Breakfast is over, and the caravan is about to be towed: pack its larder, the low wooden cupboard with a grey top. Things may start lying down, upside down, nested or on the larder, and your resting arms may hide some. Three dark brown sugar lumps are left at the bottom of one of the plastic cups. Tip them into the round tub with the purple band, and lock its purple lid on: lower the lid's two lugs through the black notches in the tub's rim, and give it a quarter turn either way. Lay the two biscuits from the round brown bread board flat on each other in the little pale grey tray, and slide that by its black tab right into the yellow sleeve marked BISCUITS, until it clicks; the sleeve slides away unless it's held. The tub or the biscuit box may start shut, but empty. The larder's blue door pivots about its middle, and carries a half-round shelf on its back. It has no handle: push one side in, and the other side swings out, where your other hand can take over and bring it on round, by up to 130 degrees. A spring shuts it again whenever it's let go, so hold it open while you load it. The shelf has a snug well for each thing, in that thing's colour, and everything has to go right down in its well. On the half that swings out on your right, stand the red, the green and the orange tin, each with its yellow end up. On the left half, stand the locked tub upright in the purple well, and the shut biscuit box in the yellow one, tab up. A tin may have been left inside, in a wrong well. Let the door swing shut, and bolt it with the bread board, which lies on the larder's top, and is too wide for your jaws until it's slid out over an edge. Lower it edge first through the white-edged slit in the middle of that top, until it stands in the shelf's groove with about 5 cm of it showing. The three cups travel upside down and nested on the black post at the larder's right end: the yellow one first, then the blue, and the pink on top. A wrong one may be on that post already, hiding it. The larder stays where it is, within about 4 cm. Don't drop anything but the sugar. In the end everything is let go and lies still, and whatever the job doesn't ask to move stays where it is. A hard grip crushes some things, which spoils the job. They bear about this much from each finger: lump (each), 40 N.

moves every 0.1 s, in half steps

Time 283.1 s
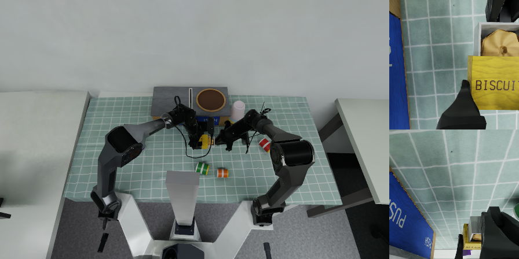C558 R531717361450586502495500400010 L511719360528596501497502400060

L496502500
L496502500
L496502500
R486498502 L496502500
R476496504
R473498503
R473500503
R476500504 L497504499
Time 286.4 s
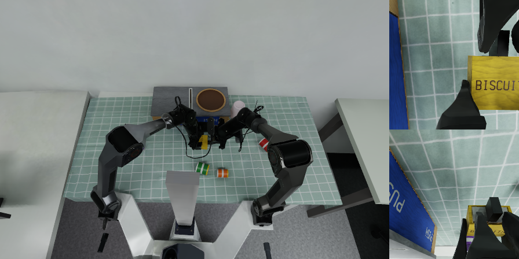C558 R524712362450586505495502400024 L510720360527596500497501400060

R550448494512488497500 L500496500
R546458491515484496500 L470500500500504500490
R544468490519482494500 L442504501499508503490
R539476490519482494500 L423508503499510503490
R541484489521482493500 L417510499499510503490
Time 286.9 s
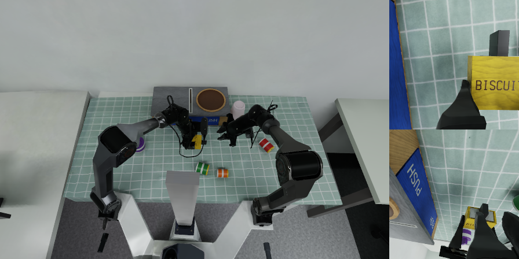C558 R533704363451586513503517401024 L501719360526597500492502400060

R544488486522480491500 L414510493499510503490
R541490485522480491500 L419510489498510501490
R542490486524480490500 L419512484498510501490
R542490486523480488500 L420514480498512501490
R542490486523480488500 L423514477498510501490
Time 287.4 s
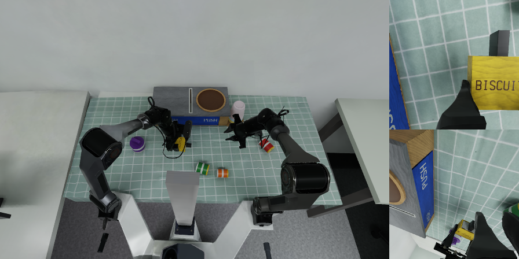C558 R541700361453586521517532407024 L484721357525597497485501401060

R542492486523480488500 L423514472498510501490
R541492485524480485500 L422516466497510499490
R539494485524480485500 L426516464497510499490
R538494486523482483500 L428518459497510499490
R540494487523482483500 L430518454499510498490
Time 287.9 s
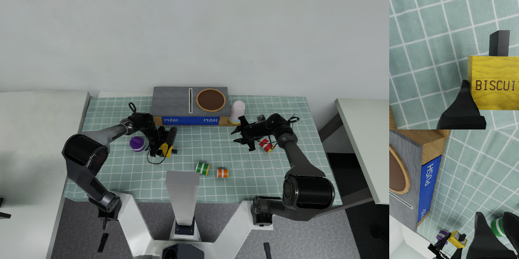C558 R548698358457585530532545417024 L468723350526597495478501402060

R538494488523482483500 L434520452497510499490
R538496486523482482500 L436522447497510499490
R537496484524482479500 L438522442497510497490
R537496484522482480500 L442522440497510497490
R542496482525480476500 L463516459497506497490
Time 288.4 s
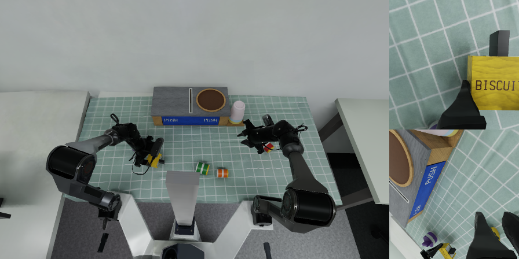C558 R554696356462584539547553430024 L455726340527596494471502404060

R546496480528476473500 L484510478
R547496478530474468500 L496504491
R546498476529474466500 L498504494
R546498476528474464500 L497504493
R545500474526474463500 L499504492
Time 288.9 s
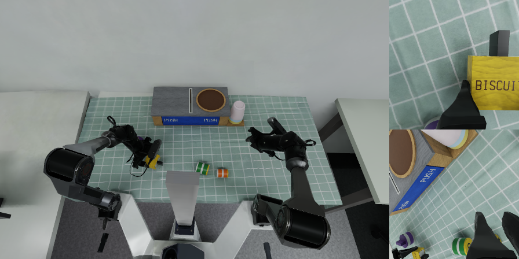C558 R562694351470582549566555449024 L454727340527596495470503405060

R544500475525474461500 L499504492
R543502473522476460500 L499504494
R541504474521476458500 L499502494
R541504474519476459500 L500502496
R538506473519476457500 L500502496
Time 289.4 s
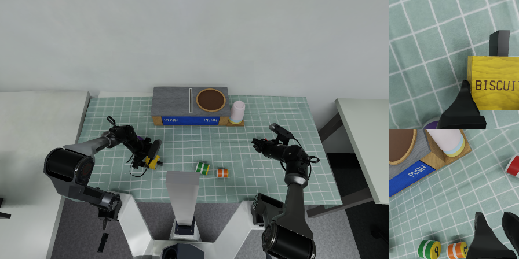C558 R570694345483579559587540472024 L454727339528596494471503404060

R537506474516476456500 L498502496
R525506483511484469500
R523506483508486473500
R522506484508488473500
R522504484508488473500
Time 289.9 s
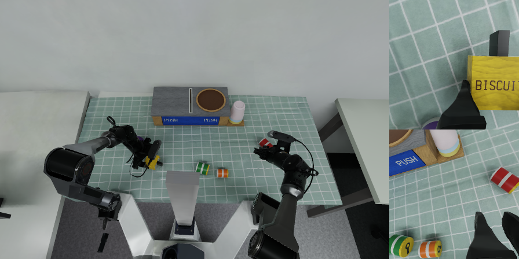C558 R574694341492577564597522486024 L454727339528596494471502404060

R515504489505492481500
R515504489505492481500
R517506488504492479500
R518508486503492477500
R518508486503492477500
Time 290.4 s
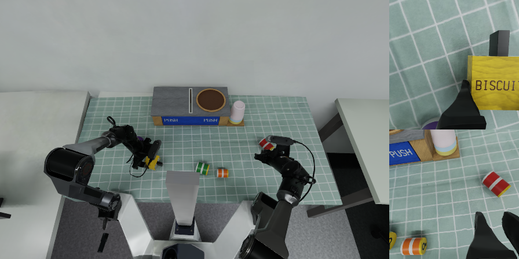C558 R576695339498574567599509493024 L454727339528596493471502404060

R515506489503494481500
R511504495502496488500
R508502499499498494500
R506502499
R504502500
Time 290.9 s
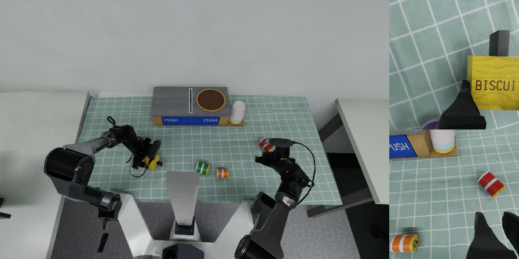C558 R578695338501574567600503496024 L454727339528596493471502404060

R504502500
R504502498
hold
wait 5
R481510521502492504500 L502512499
R462518543503484507500 L501524497
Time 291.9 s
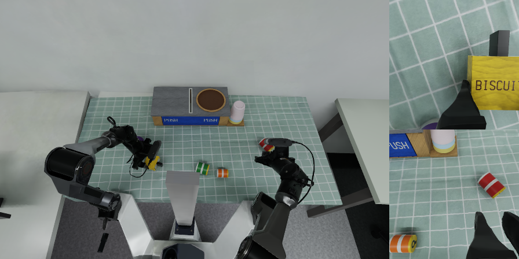C558 R576696339499574568600502499024 L454728338527596492471500404060

R453524553503482512500 L500528500
R450526556503486512500 L501526506
R443528559502486510500 L502522510
R446524556502488510500 L501520508
R445526554502492510500 L501516508
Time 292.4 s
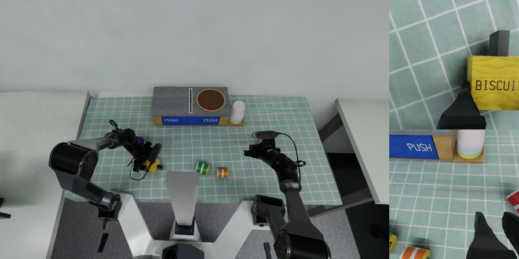C558 R566702350487573567599507512024 L454733337527596491471499404060

R442528553503492507500 L501512508
R441528551503494507500 L502508510
R441530551502496506500 L502504510
R440532552502498504500 L502502510
R442530549503498501500 L501502508
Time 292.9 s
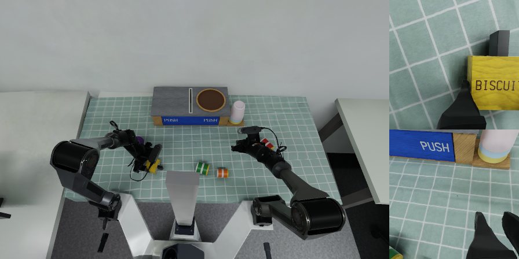C558 R555709358481573566598508519024 L454734337528596491471500404060

R440526552505500502500 L501502508
R436524554510500502500 L501502508
R443520546511500504500 L501500506
R441520545512502503493 L500500504502502499514
R435522547514500503493 L501500502500502500514
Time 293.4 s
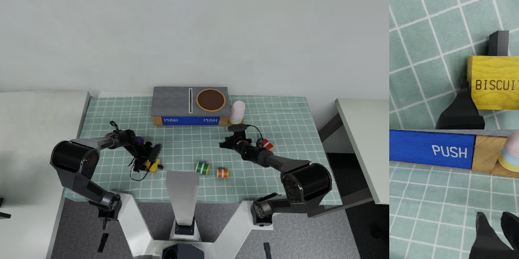C558 R543717367481570569598507520020 L454734338528596493471501404066

R430524550517500499500 L500500500500502500511
R429522552520504502490
R427518553526506504490
R431514551527508506500
R429512552527506508494
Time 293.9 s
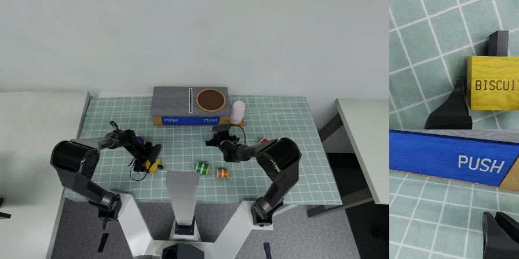C558 R529723377482560578598502522003 L454735338528596493470501405072

R427512553529506507494
R431510547527506508500
R430510545528506510500 L497484503
R428512546527506512500 L495468504
R436510543524506511500 L493462503
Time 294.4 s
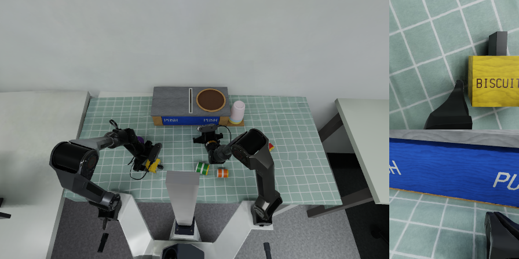C558 R515728386482545588598501520000 L454732339528596493469502405072

R457504527517504510500 L493450503499496498500
R480498513509504507500 L494440502499494498500
R492494506504504505500 L514436518499484492500
R493494505 L532438534498476486500
R494496502 L533452536498474486500
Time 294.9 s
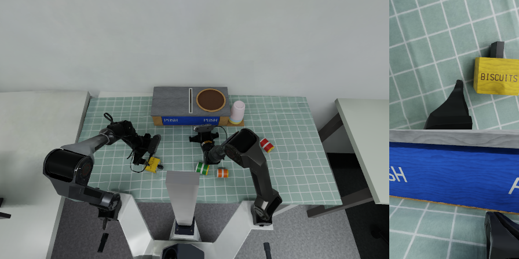C558 R512728388482540590598502519000 L456722343533594496477504403072

R493496503 L534460549498472486500
R494498502 L530466559497472484500
L529468568497472484500
L531474572497472482468
L532478575497470482468
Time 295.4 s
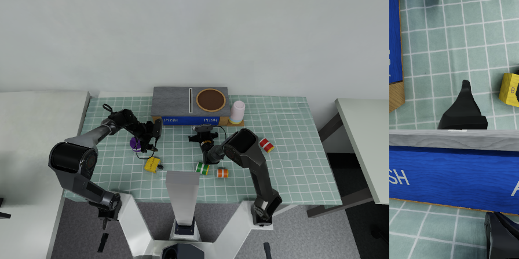C558 R511728389482539590598502518000 L463716357543590503495505400050

L529484568497472484483
L528486571497472484467
L525486574499472483468
L524486572500474485483
L514488548500480489500
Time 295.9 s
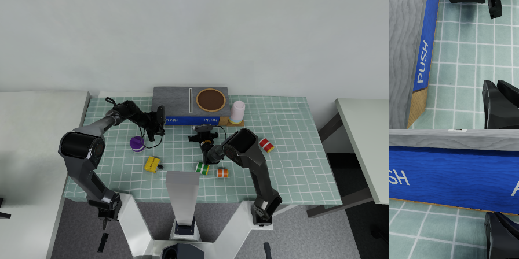C558 R511728389482539590598503518000 L469714370551586508511503401009

L510484539501482491492
L510480535501484491492
L511478537501484491500
L510480533501484491500
L507484527501486493500
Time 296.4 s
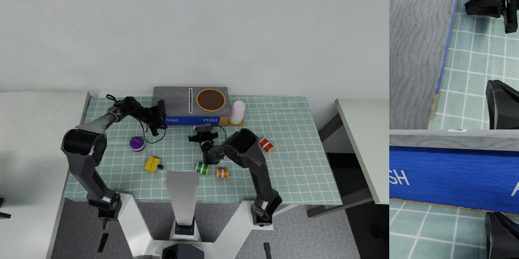C558 R511728389482539590598503518000 L472711375554583512520501402000

L506486524501488493500
L504486524502488495500
L504484524500488496500
L504484524500488496500
L504486520500490496500
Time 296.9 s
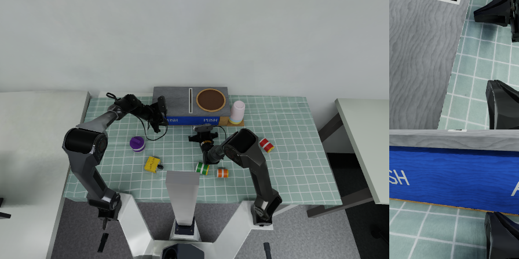C558 R511728389482539590598503518000 L473710379555582515525501403000

L501492513501494497500
L499494509501494497500
L499494509
L499494509
L499494507
L499494507
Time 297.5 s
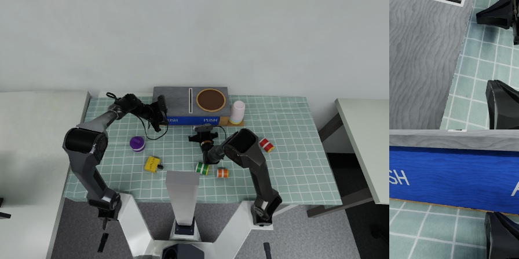C558 R511728389482539590598503518000 L473709380556582516527500404000

L500496504
L499496503
hold
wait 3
R502500519
R501500539
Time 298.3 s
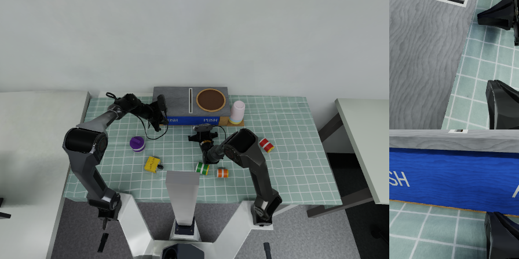C558 R510728389482538591598503518000 L473709380556581516528500404000

R501500548
R501504548
R500506541496496495500
R500506541496496495500
R499506539498496494500
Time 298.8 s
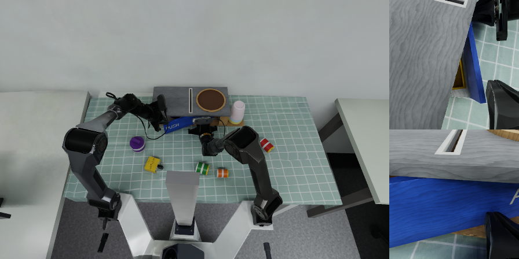C558 R510727399483538591598504517000 L473709380556581517528501404000

R502506540
R504504529
R503502516
R499500507
R498500505
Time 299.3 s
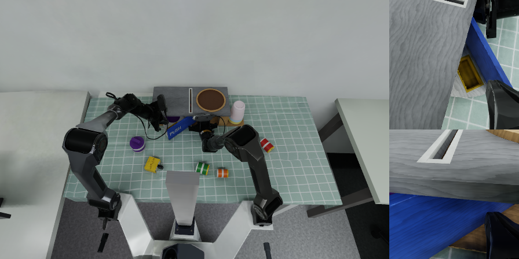C558 R511728403483538591599504516000 L473709380556581517528501404000

R497500503 L504524498
L505546496
L513554490
L519554483
R502486473498498501500 L524538479496500502500
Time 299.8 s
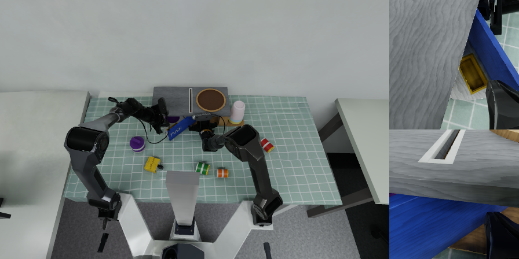C558 R511728404483539590598503518000 L474714380556581519530502405000

R506474447 L527524476498498501500
R509468435499498503500 L525518476498496501500
R510462426500492504514 L528512473496496502500
R515456424500488504506 L534508468496496500500
R514460442501490506500 L530508470
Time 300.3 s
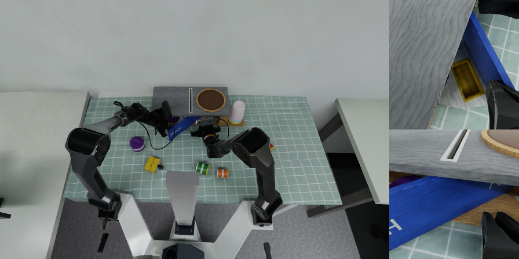C558 R513721391477540589597503524005 L479716378554581523535503406000

R513460440500484504508 L532508469496498500500
R517460432495476504513 L537508469496494500500
R514472446495482504507 L532508473
R520482439494478501513 L537508474496494500500
R524486429490474498512 L544508475496492502500
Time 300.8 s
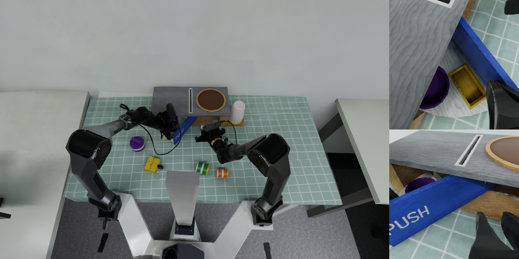C558 R515714380463541584592504538024 L484716375553581525540502408000

R525490431490474498506 L540506476496492502500
R525500426489476496513 L543506479498492501500
R529506420488476492513 L545506483498490501500
R536510411487474490506 L551506487498488501500
R525510437491484493500 L561504496498484501500
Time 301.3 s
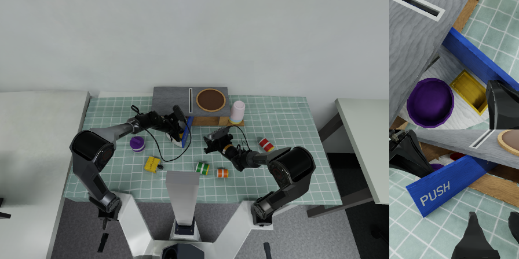C558 R520712366451548573584502555039 L492716373551581529549501413000

R513508464494492496500 L566504502500482500500
R506506484 L555504507500484500500
R506504489 L549502512502486499500
R506504489 L542502517502488499500
R505504491 L538502518504488498500
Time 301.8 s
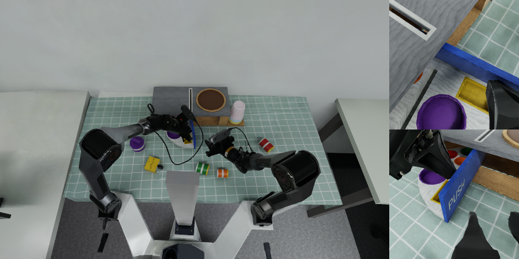C558 R521713363450549571582502557039 L501717374547582533559499419000

R503504492 L533500516504490500500
R502502495 L531498517506492499500
L529498518506494499500
L528498519506494498500
L528498519506494498500
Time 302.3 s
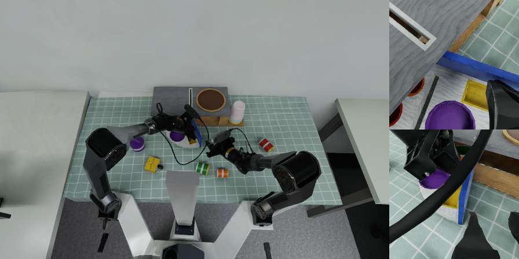C558 R522713362450549571582502557039 L504717376543583536564499423000

L528496519506494498500
L524496516507496497500
L519496514507498497500
L516496513508500499500
L516496513508502499500
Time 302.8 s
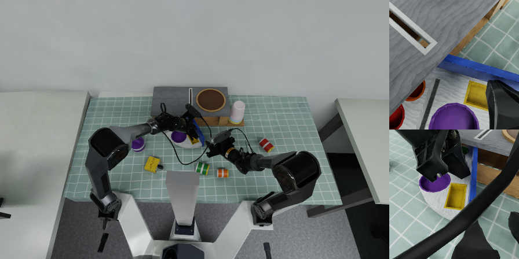C558 R522713362450550571582502557039 L506717377542583537567499425000

L515496511507502497500
L515496511507502497500
L513496510506502498500
L509496507
L504496505
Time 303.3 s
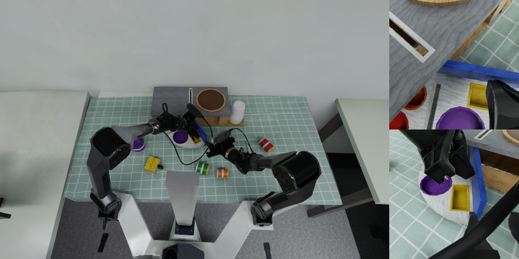C558 R522713362450550571582502557039 L507717378543582538566500425000

L502496504
L501496502
L501496502
L501496502
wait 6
R485508511500504500500
R470516522499510498500
R466522532501508497500
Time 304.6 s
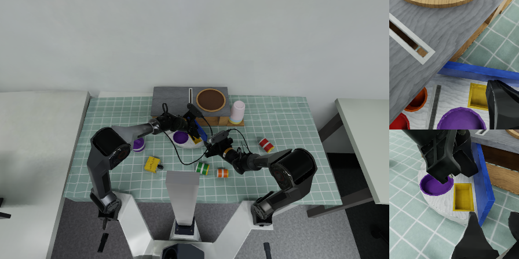C558 R519715363452551571584503554039 L508717378543582539566501425000

R468520542504506498500
R476512534
R479504528
R486498519
R488496514
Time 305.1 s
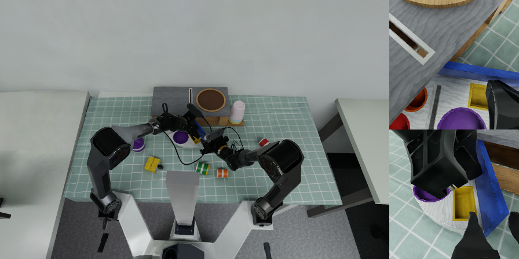C558 R517719367454552572585503552039 L508717378543582539566501425000

R491494510504498500467
R491494510504498500467
R491494510504498500482
R493494509
R493494509
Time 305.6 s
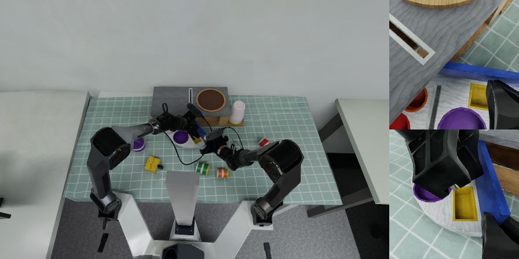C558 R516719368454552572585502553008 L508717378543582539566501425000

R493494509
R498494512503498503500 L495482498
R501496513503494503500 L491466493
R502494514503492503500 L483454486500504504500
R504494514503492503500 L475454478499508509500
R501494513503494503500 L455478452495518524500
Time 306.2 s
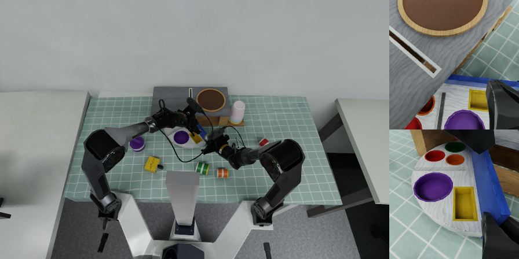C558 R517719368451552570583501556008 L508706379546578543564504423000

R498496510 L438508426491526539500
R496494511 L430528412488528544500
R495494509 L430538408486526543500
R495494509 L430542404485526541500
R495496509 L430540402485526541500
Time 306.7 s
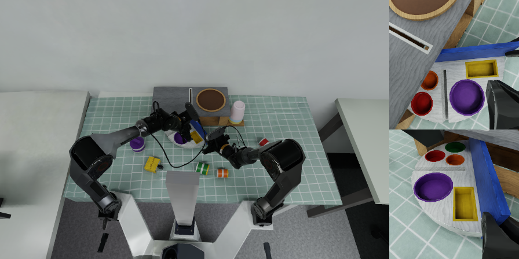C558 R517719368451552570582501557008 L499704368537585537548516414000

R495496509 L424542400486526543500
R495494509 L420544399484528544500
R495494509 L435542424484518535500
R495494509 L434544428485520537500
R495494509 L431548425485522541500
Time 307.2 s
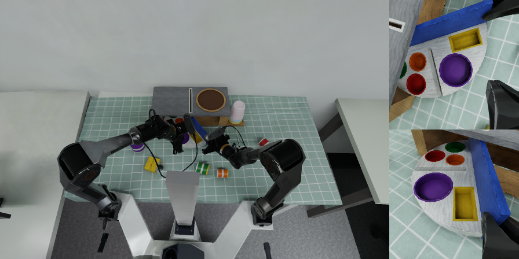C558 R517719368451552570582501557008 L491705355528591531531522407000

R495496509 L428552424485524546514
R495496509 L430554428483524546507
R496494511 L433552435483522546505
R495494509 L434552441483522546500
R495494509 L435552445484522548507
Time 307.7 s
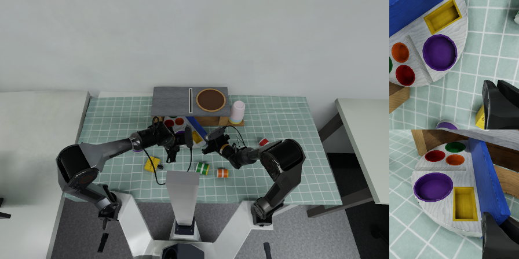C558 R517719368451552570582501557008 L484710347514596525511523403010

R495494509 L437556449482522549505
R495494509 L438556451481522552507
R495494509 L437554455481520552505
R495494509 L440548456482518549507
R495496509 L441542460486518548505
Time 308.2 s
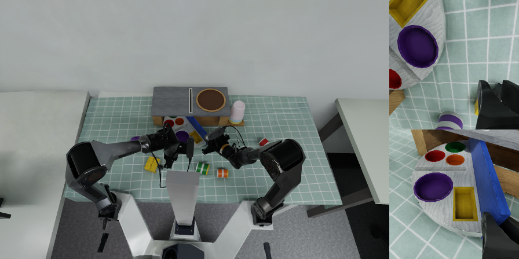C558 R517719368451552570582501557008 L479716342496598519491519402022

R495494509 L441540460486518548500
R495494509 L440538462486518548500
R495494509 L442534466485516546500
R495494509 L447524473487508536500
R496494511 L450520474490506533500
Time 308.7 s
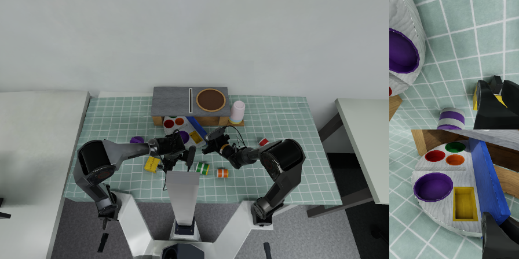C558 R517719368451552570582501557008 L476720338483597517477513404023

R495494509 L450520474490506533500
R495494509 L449522472488508533500
R495494509 L446524471487508536500
R495494509 L446522471487508536500
R495494509 L450518474490504533500
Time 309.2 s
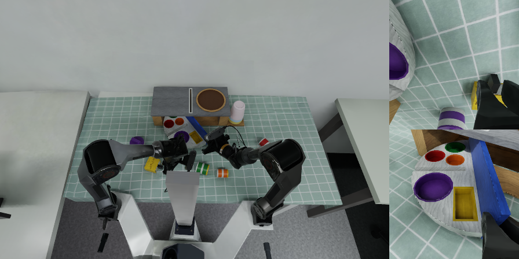C558 R517719368451552570582501557008 L474723337476596516470509405023

R495494509 L451512477492500527500
R495496509 L455508480492498523500
R495494509 L455508482492498523500
R495494509 L455508482492498523500
R495494509 L455508482492498523500
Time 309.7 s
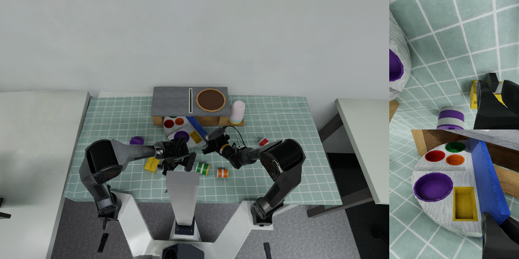C558 R517719368451552570582501557008 L473724336472595516469507405023

R495494509 L461506484493498518500
R495494509 L470504487495500513500
R495494509 L482502493497500508500
R495494509 L491502495
R495494509 L497500499
